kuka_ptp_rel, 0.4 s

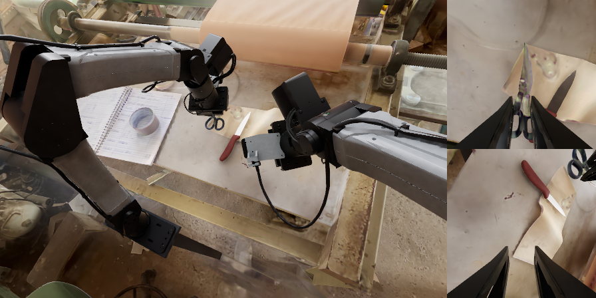R joints 49 109 78 -29 -8 -75, 291 44 87, 22 44 -87, 76 48 44, 35. L joints -15 103 71 -46 -9 -32, 364 253 69, 24 11 -96, 32 -95 -3, 26. Camera 30 -38 571, 38 36 -85, 41 -89 -20

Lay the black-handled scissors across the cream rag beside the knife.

R: PTP_REL {A1 -2.63, A2 -5.86, A3 -6.27, A4 2.00, A5 -1.15, A6 8.01}
R: GRIP(35.8)
L: PTP_REL {A1 -8.94, A2 3.83, A3 3.94, A4 -1.92, A5 -1.84, A6 -8.81}
L: GRIP(20.1)
